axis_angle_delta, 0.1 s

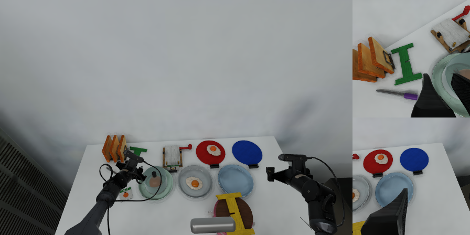R 260 -364 264, 71 -9 -70, -12 -99 1, 98. L 374 244 166, 72 -16 -68, -44 -86 -27, 38. Camera -101 59 959, 70 -2 -71, -5 -100 -2

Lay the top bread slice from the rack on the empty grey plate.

right position: 0.0 0.0 0.0; gripper: 9.9
left position: 2.4 3.8 0.1; rotation: 0.04 -0.66 0.75 13.4; gripper: 2.9
